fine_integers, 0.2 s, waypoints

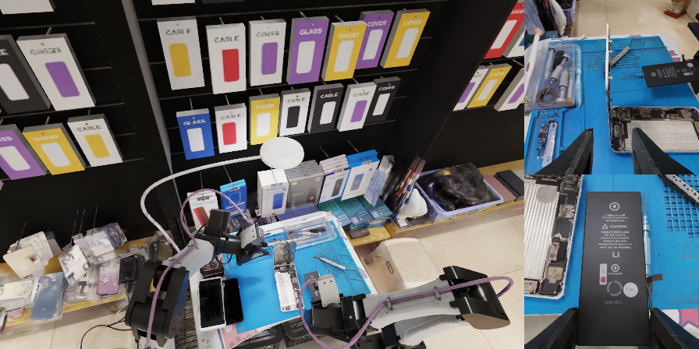R 142 -151 65, 61 -2 -79, 3 -100 5, 46. L 319 -6 136, -8 -90 -43, -100 7 4, 25. Camera -139 99 1000, 66 -14 -74, -21 -98 0
14248,-15122,6455,29398,713,10012,4615,31927,-608,13616,14839,-15450,8870,2528

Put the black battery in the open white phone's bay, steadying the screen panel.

15516,-13692,7277,28945,-487,11283,3526,31937,-613,13628,14838,-15452,8875,2500
